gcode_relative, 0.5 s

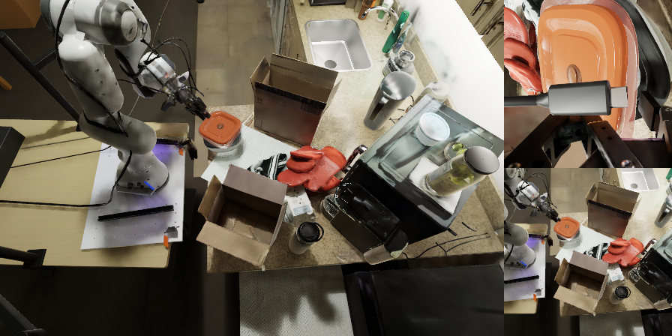R 243 247 147, 63 -45 -64, -52 37 -77, 46. Camera 390 -531 1128, 4 45 -89, 100 -9 0

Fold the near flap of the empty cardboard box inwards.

G91 G1 X-13.8 Y8.6 Z59.2 A0.3 B1.0 C-1.0 S45.7
